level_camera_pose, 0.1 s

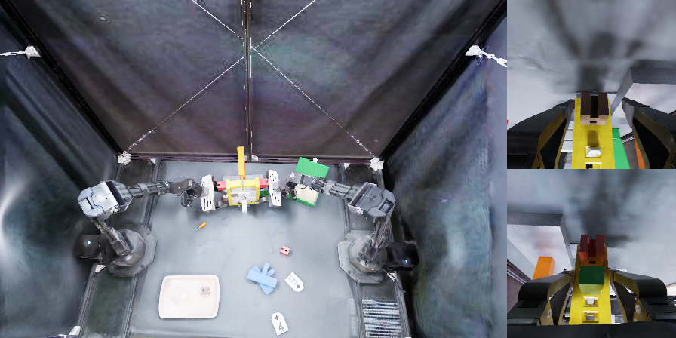R 15 1164 468, -64 77 -4, 9 2 -100, 42. L -124 1186 462, 52 85 5, -9 0 100, 49. Camera 1236, 0 89 45, 100 0 0
R504791367436577496509502400042 L469796366552585505491500600049

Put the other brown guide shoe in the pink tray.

R504791367436577496509503400000 L469796365551586504491500600050
